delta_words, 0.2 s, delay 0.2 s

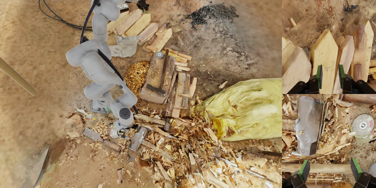R -89 1348 396, 2 100 4, -97 1 25, 88. L 39 1241 1556, 29 95 9, 84 -21 -50, 37. Camera 1524, 0 89 45, 100 0 0

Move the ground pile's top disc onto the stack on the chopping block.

R left 118 down 68 near 41 cw 16 tipleft 1 L right 0 tipaway 0 close 1
